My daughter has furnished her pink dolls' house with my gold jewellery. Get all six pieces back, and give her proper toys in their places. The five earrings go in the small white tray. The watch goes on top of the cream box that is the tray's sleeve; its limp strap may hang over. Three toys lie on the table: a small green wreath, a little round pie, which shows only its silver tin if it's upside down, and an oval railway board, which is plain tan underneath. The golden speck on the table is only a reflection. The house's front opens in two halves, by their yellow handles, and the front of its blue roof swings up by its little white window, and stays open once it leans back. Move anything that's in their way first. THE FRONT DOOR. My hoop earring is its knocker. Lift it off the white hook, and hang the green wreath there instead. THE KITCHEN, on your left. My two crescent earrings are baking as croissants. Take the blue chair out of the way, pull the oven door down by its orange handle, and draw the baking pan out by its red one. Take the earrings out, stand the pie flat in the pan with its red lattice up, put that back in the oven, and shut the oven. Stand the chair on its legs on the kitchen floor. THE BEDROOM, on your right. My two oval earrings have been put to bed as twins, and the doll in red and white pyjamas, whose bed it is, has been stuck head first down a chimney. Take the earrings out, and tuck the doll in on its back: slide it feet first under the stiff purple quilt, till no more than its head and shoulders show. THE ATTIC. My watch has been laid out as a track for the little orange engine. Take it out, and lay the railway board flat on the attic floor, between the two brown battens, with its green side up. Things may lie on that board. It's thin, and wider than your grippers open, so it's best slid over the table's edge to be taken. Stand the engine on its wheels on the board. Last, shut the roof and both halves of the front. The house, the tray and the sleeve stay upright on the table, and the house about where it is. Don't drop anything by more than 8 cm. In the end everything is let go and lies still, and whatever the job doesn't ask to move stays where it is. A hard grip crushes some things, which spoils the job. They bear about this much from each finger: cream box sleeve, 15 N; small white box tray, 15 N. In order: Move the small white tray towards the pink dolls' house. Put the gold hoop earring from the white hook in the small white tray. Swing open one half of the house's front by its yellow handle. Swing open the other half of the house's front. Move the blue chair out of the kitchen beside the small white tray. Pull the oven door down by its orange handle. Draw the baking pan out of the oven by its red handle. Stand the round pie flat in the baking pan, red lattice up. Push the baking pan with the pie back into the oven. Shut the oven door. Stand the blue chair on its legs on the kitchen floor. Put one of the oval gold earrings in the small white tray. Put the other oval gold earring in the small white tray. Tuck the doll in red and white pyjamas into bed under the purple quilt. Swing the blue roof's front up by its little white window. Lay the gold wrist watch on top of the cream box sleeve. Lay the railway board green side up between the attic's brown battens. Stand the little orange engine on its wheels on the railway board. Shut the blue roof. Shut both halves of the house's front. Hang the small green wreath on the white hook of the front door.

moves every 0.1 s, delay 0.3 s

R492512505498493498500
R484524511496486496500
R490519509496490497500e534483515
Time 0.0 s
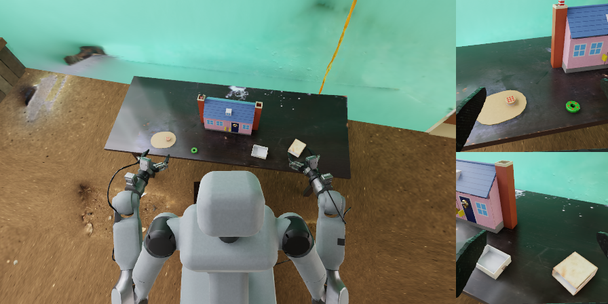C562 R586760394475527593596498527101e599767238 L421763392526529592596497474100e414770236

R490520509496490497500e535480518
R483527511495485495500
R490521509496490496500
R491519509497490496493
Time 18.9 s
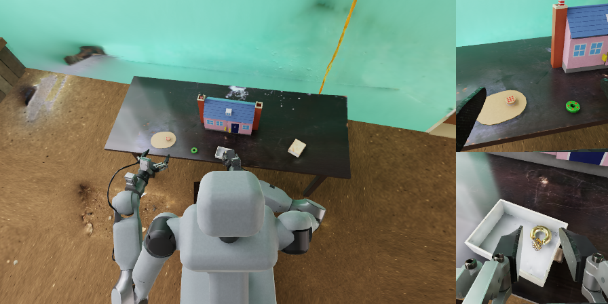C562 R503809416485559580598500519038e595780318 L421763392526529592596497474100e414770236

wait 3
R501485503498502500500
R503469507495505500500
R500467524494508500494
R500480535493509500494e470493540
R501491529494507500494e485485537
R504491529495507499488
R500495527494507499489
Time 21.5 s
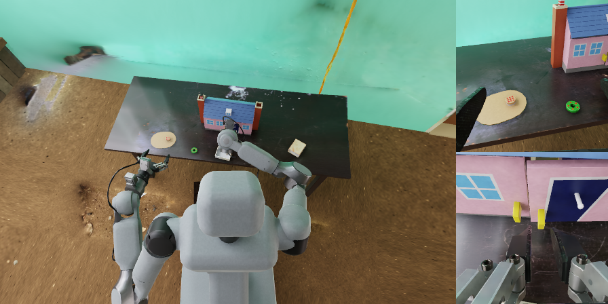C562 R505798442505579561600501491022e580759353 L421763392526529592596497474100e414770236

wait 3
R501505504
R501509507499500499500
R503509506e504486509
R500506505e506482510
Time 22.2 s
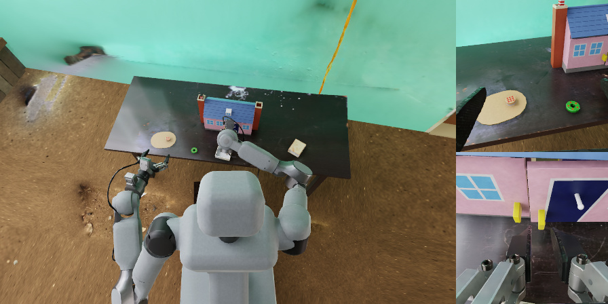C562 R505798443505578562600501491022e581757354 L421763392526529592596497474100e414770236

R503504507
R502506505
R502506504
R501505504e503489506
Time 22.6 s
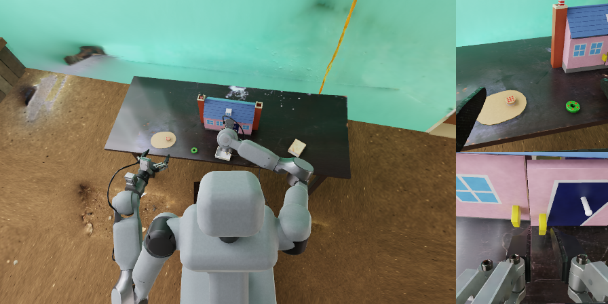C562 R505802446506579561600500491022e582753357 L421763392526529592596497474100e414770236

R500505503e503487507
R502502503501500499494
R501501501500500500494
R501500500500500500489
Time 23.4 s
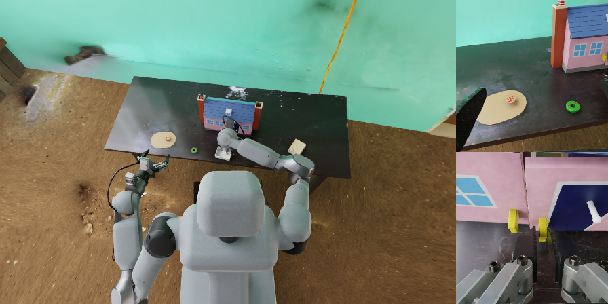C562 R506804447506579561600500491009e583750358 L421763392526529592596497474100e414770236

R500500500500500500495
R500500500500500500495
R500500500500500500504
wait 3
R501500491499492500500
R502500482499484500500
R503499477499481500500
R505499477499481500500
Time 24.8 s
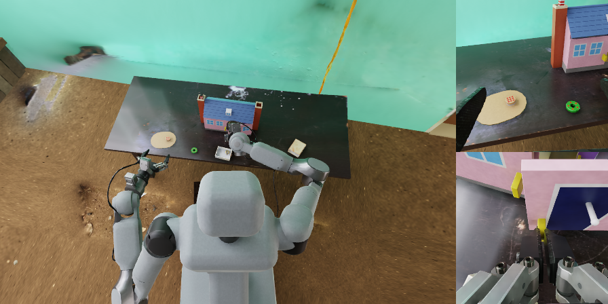C562 R507804437486580558597501523007e600745352 L421763392526529592596497474100e414770236

R512499481499481499500
R513499483499481499500e526467489
R515499484499481499500e523462492
R516499485499481498500
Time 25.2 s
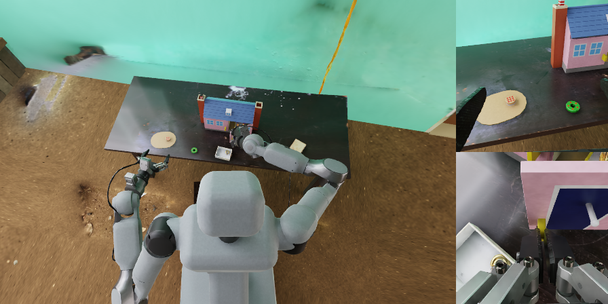C562 R511804429471581550587500550007e614734346 L421763392526529592596497474100e414770236

R517499486498482497500
R517499488497482497500
R519499489497481497500
R519499490498482497500
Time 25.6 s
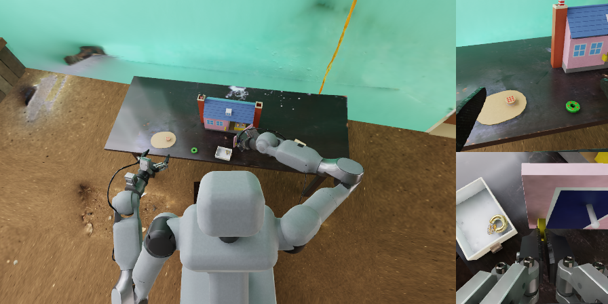C562 R517804422460583539569500572007e622723342 L421763392526529592596497474100e414770236

R519499493498483496500e500470503
R519499494498482496500e496468506
R521499495498481496500
R521500496498482496500
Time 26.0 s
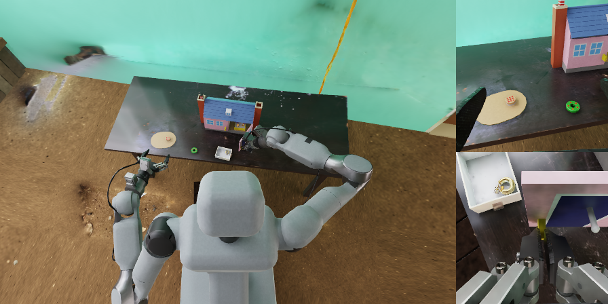C562 R524804417456586524547500588007e624712341 L421763392526529592596497474100e414770236

R520499498499482496500
R521499500499482496500
R521499501499482495500
R521499503500482495500
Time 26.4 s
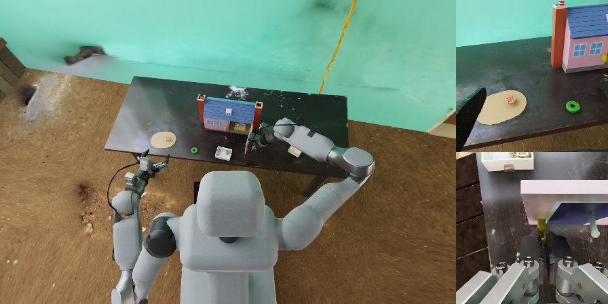C562 R533804415456589510521499598007e622704344 L421763392526529592596497474100e414770236

R520499504500482496500
R518500505500485497500
R513500504500490498500
R510499504500492498500
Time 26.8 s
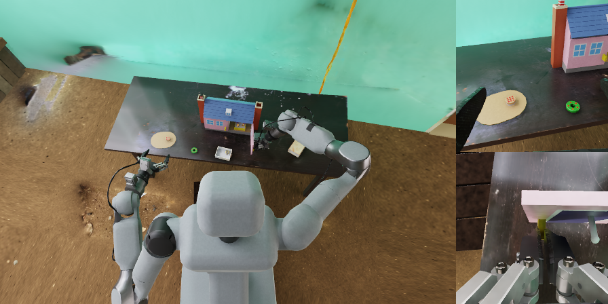C562 R542804415461592498493500600007e618700347 L421763392526529592596497474100e414770236

R510500504501492498500
R509500504501493498500
R508500504500493498500
R507500504500493498500
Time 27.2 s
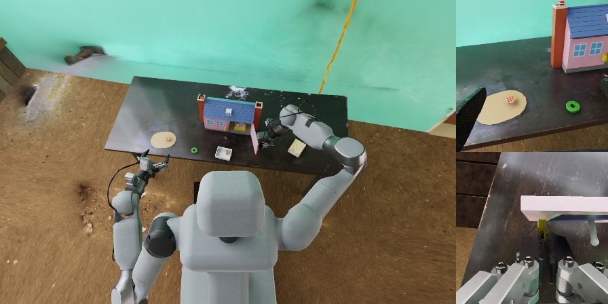C562 R546804416465593493479500598007e615699350 L421763392526529592596497474100e414770236

R505500503500496499500
R504500502500497500500
R504500503500496500500
R503500502500497500517
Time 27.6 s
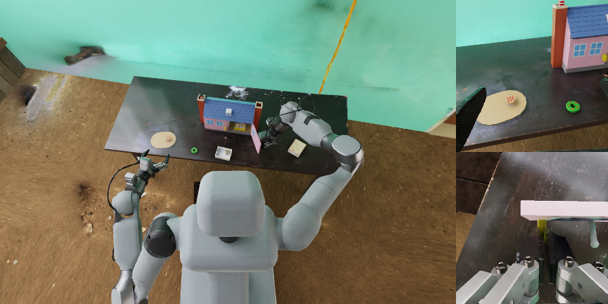C562 R549804417467594490470500596007e613699352 L421763392526529592596497474100e414770236

R501500501500499500518
R500500501500500500513
hold
hold
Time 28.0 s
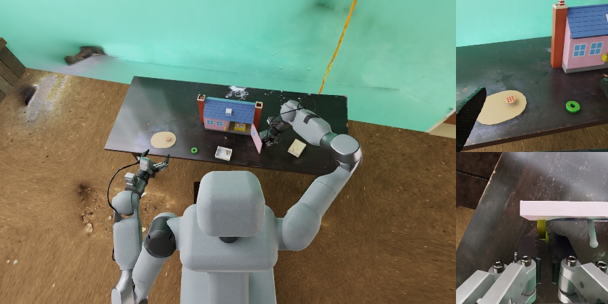C562 R550804417468594489467500594021e612699353 L421763392526529592596497474100e414770236

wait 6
R503489500501503501500 L511505508497500501491
R506477500501506503500 L522510517495499501491
R508469502502507504500 L532509521495500501493e474500522
R504477500502508504500 L533509521495500501489e469497525
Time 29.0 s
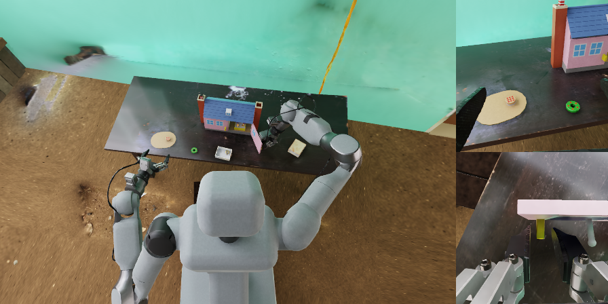C562 R551802417467594490469500595024e614698350 L423765394524532591597497475096e411770239

R500485497502510505500 L534512520494501502491
R500489495502510506500 L533511520494501501494
R500490494503510506500 L533510521495501501489e453482540
R499491495503511506500 L532512520494501502491
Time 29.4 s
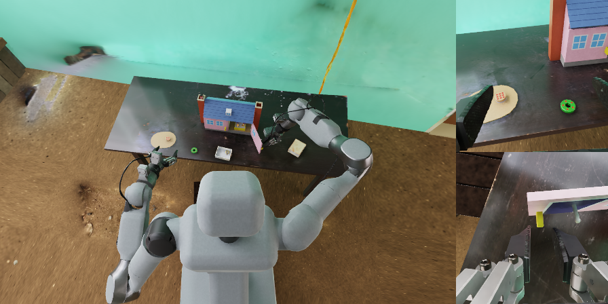C562 R553794417461592496481496598024e620696344 L433770401522540589597498477084e402769249

R497491493502510506500 L531514520494501502493
R498491494502510506500 L530512521494500502489e472488555
R498491495502510506500 L530512521494500502491e476488559
R499491494502510506500 L530510521495501502494
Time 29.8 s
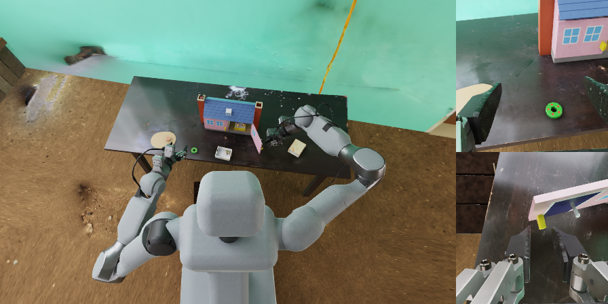C562 R553791415454588506497492600024e628698335 L445774409520547586598497478074e389766266

R498491494503511506500 L530511522494500501489
R498491494503511506500 L530511522494500501491e498496559
R497491493502510505500 L530510522495500502494e502495556
R498492494502510505500 L529511522495500502489
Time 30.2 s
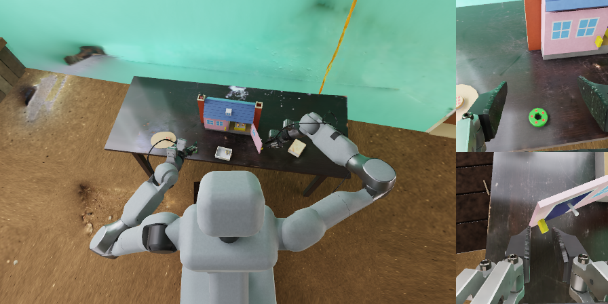C562 R553788414448584517514488598024e634700325 L456780416518556581598497480063e385764289

R498492494502510506500e511512475 L530511523495500502490
R499492494502510506500e511512474 L528511522494499502493e515496550
R498493493502511506500 L528511522494500502490e516494549
R498493493502511506500 L528510523495500502491
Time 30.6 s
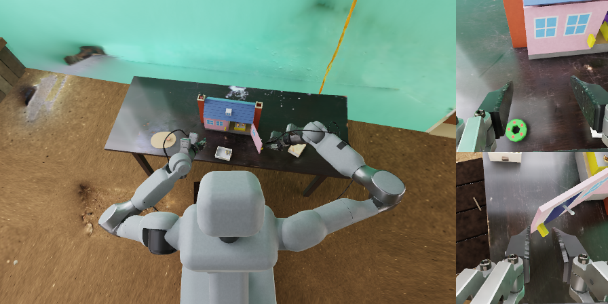C562 R552785412446579528530486595024e638703315 L468785424516562577598498481049e389764309

R498494492502510506500 L527512522494499502494
R498494492502510506500 L528512522494499501489e524494541
R498494492501510505500 L526511523494499502490e524491539
R498494492501510505500 L525512523494499502493
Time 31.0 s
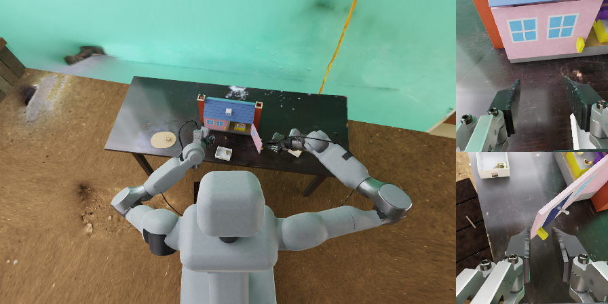C562 R552781410445572542548486587024e641706304 L482790433514570570598498483038e400763329

R498493493502510506500 L527512522495499502489
R499494492502510505500 L524512520495499502491e524486532
R498495493501508504500 L521510517495499501494e517480530
R497497493501506504500 L513506516497499502500
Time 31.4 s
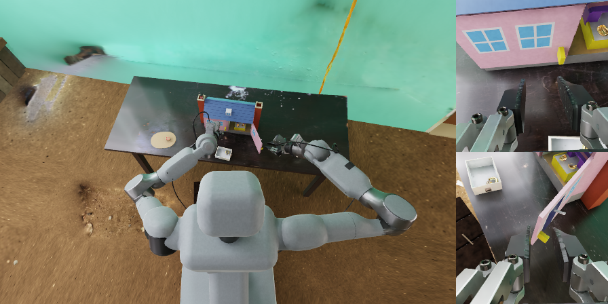C562 R552779409446567551560488579024e643708297 L491795440511575565599499484027e409761340

R499500496500503502500 L508503509
R500498494501507504500 L502502503e496483511
R500492493502514507500 Le490478510
R498493488502514508500 L497498502
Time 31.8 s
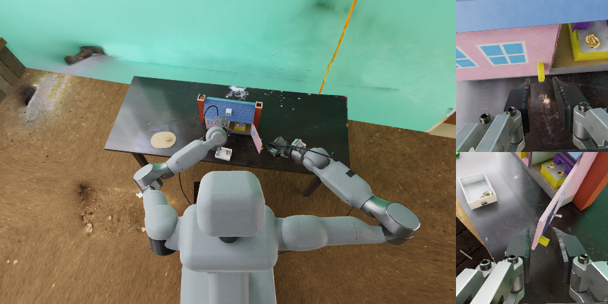C562 R552777407448563557567490573024e643709290 L499798445510579561599500485022e415756349

R496494489502511507500
R498496491501510505500 Le493481508
R498496492501509505500 Le491475510
R497495492501508505500 L496498502
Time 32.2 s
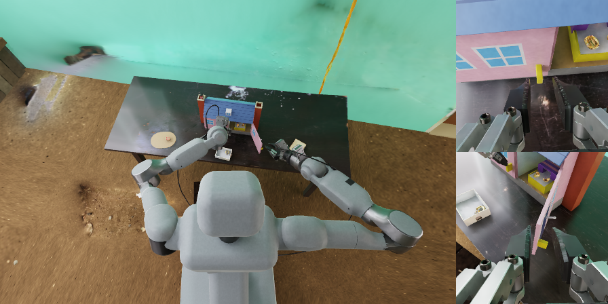C562 R553773406454555570581494558024e643709284 L498798445509579561599500485022e414751352

R498497492501509505500
R498497494501507504500 Le493478508
R498501494499502502500 Le493478508
R499501497 L497498502
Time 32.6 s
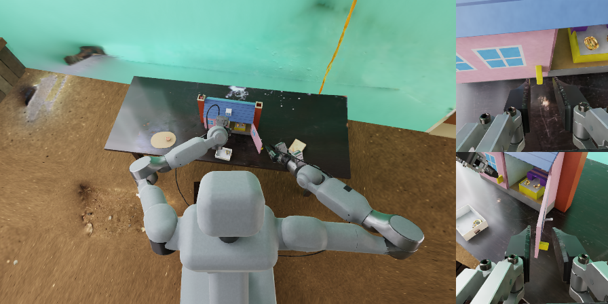C562 R552770404461550578589499545024e643709281 L499798445510579561599500485022e412746354

hold
hold
hold
hold
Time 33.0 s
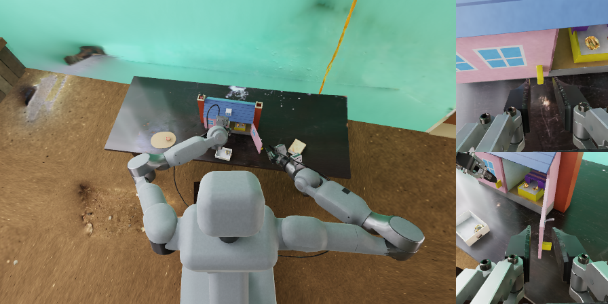C562 R552770403461550578590500545024e643709280 L498798445509579561599500485022e411743355

hold
hold
hold
hold
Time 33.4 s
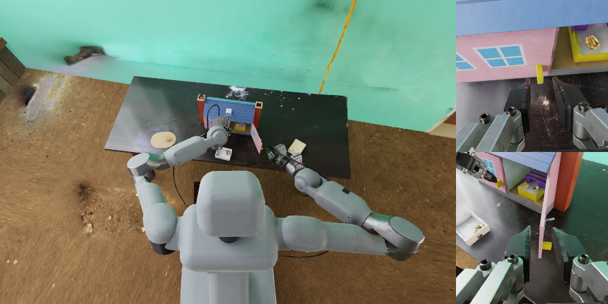C562 R552771403461550578590500544024e643709280 L498798445509579561599500485022e411742355

L500506503
L500510506499499500500
L500511505
L502509504e501489506
L501509503e499486506
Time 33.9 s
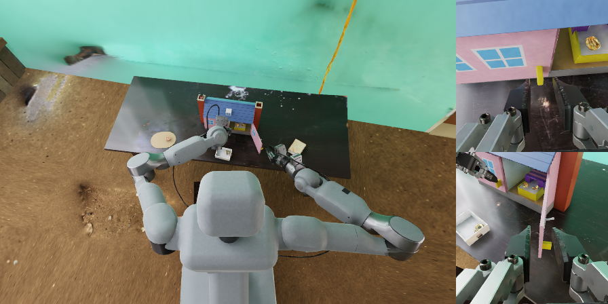C562 R552771403462550578590500544024e643709280 L498799447509579561599500485022e411741356

L499505506
L499506505
L501504503
L502504502
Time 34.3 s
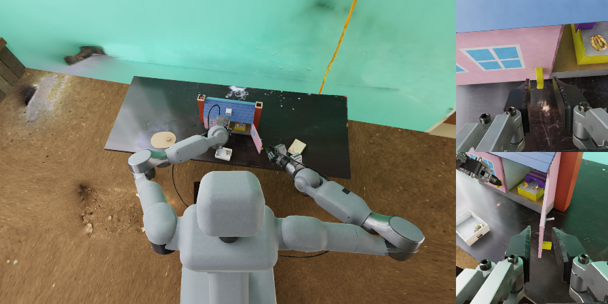C562 R552771403462550578590500544024e643709280 L498802448509579560599500486022e412739357

L502504502e500490504
L501504501500500500494e499490504
L499500502501501500494
L500500501500500500489
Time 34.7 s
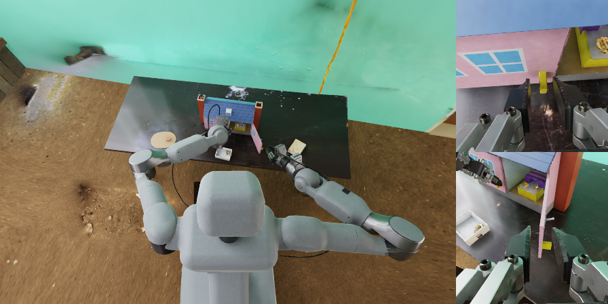C562 R552771403462550578590500544024e643709280 L499804449509579560599500486021e412738358

L499500500500500500491
L501500500500500500492
L500499500500500500495
L500500500500500501495
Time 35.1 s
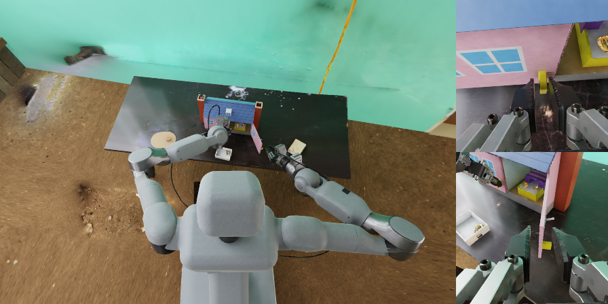C562 R552771403462550578590500544024e643709280 L499804450509579560599499485009e412737359

L500500500500500501495
L500500500500500500495
L500500500500500500504
hold
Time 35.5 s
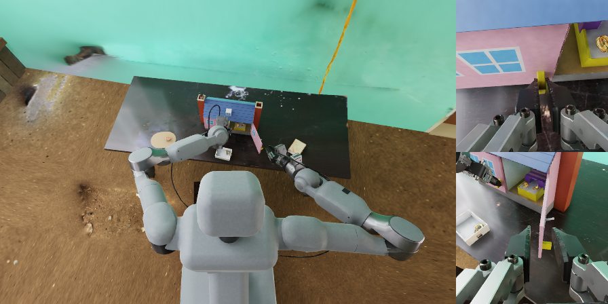C562 R552771403462550578590500544024e643709280 L499804450509579561599500485007e411736358

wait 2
L497500492500508500500
L495499484499516500500
L492499480499518500500
L491499480499518501500
L489499481499518501500e472469488
L488499482499518500500e475465488
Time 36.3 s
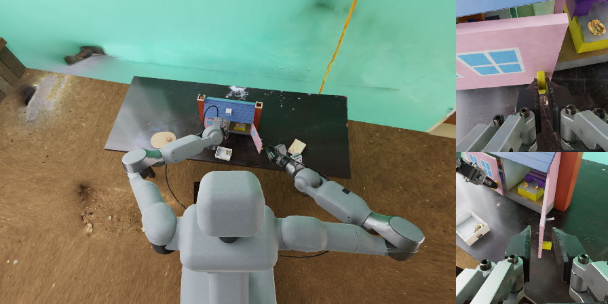C562 R552771403462550578590500544024e643709280 L497804445520580557595500468007e404732355

L487499482500518501500
L486499483500518501500
L485499485499518501500
L484499486499518501500e488469492
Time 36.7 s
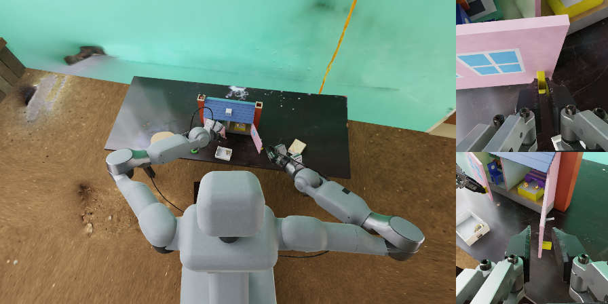C562 R552771403462550578590500544024e643709280 L493804437534580549582500443007e394723350

L483499487499518501500e492467495
L482499488499518501500
L481499490499518501500
L481499491498518502500
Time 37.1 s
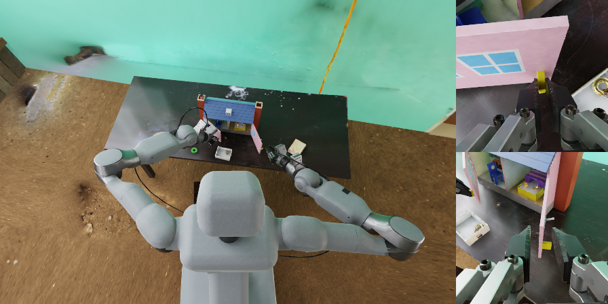C562 R552771403462550578590500544024e643709280 L486804431544582537564500423007e388714345

L481499493498517503500e503481504
L481499494498517503500
L480500495499518504500
L480499497499518504500
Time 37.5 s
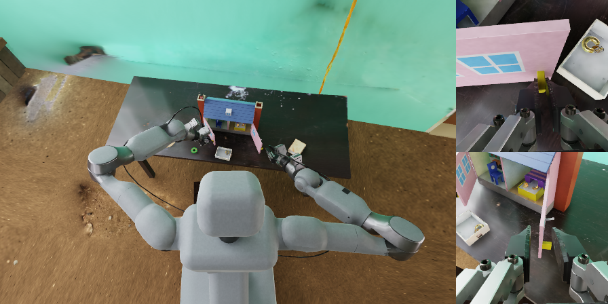C562 R552771403462550578590500544024e643709280 L478804427550584523541500409007e387707345

L480499498499518504500
L480499499499518504500
L480499501499518504500
L480499502499518504500
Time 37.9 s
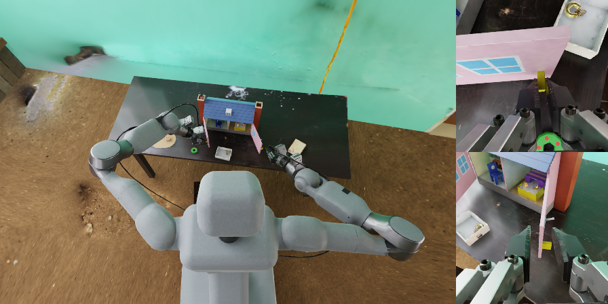C562 R552771403462550578590500544024e643709280 L469804425549587506512500401007e391702349

L480499503500517504500e513504512
L480500504501517504500e513505512
L482500505500518503500
L482500507500518504500
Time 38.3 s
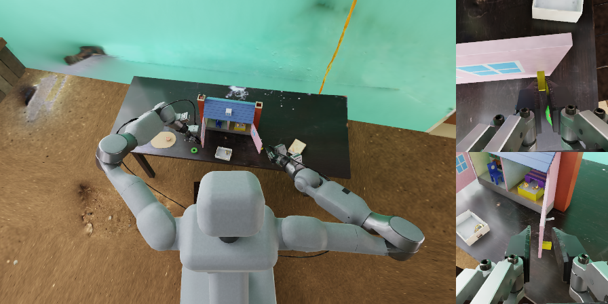C562 R552771403462550578590500544024e643709280 L461804426543590495489500401007e396701353

L482500508501517504500
L484500508501515503500
L489500506501510502500
L491500506501508502500
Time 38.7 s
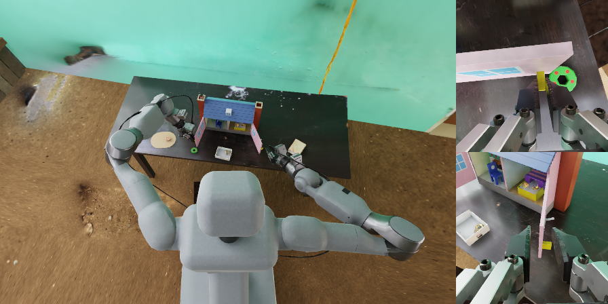C562 R552771403462550578590500544024e643709280 L454804428536592486463500407007e403703358

L492500505501508502500
L493500505500507502500
L494500504500507501500e514498508
L494500504500506501500e513498507
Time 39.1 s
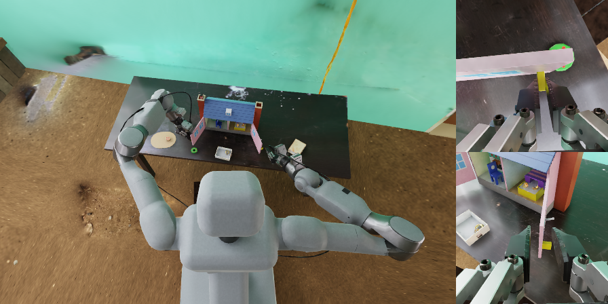C562 R552771403462550578590500544024e643709280 L449804431531594482449500414007e409704362

L495500503501504501500
L497500503500503500500
L496500503500504500500
L497501502500503500518
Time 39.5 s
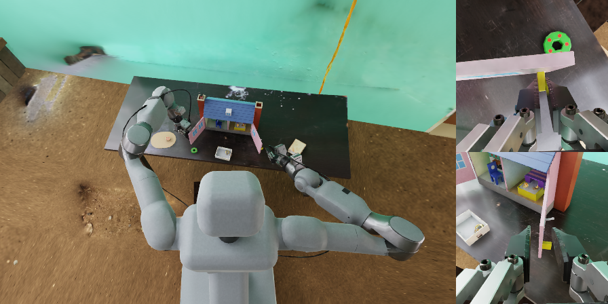C562 R552771403462550578590500544024e643709280 L448804432528594481444500417007e413704364

L499500500500501500518
L501501499500500500513
L501501499
hold
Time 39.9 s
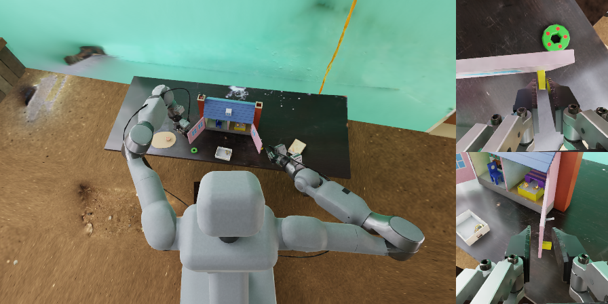C562 R552771403462550578590500544024e643709280 L446804433528594480441500419021e414705365

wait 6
L496477503
L491454506
L494439510502497498500
L495440506502496499500
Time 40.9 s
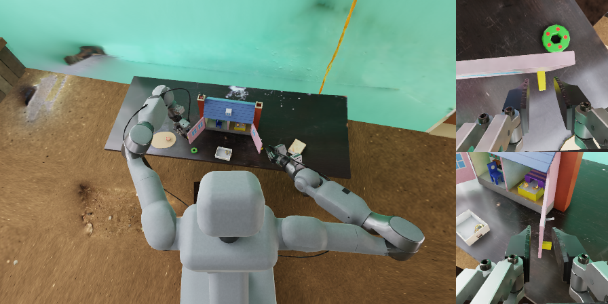C562 R552771403462550578590500544024e643709280 L446802432527594478440499420023e415701364

L509452503502491497500
L522463504503487495500
L533479502503486492500
L536488502502486491500
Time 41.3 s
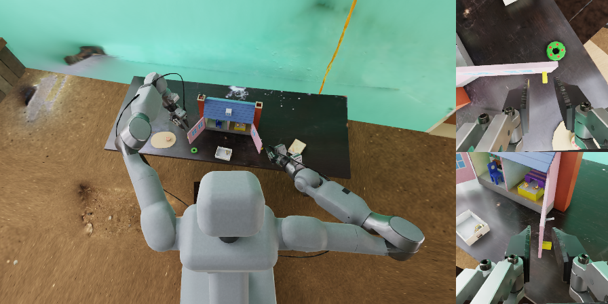C562 R552771403462550578590500544024e643709280 L447778436534593484448505415023e414688362

L527495499501491494500
L527498501502491494500
L533499504503487492500
L524501500501491494500
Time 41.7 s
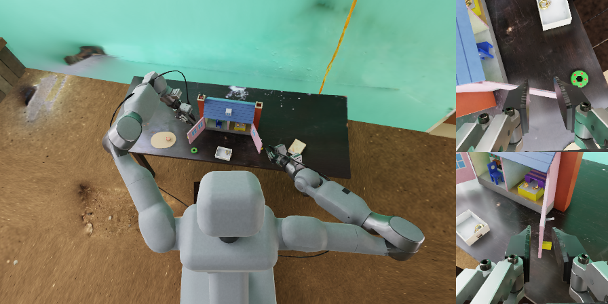C562 R552771403462550578590500544024e643709280 L460772437546588494465512407023e409680357

L520503499501491494500
L524504505503486491500
L523508502503485490500
L521510501503485490500
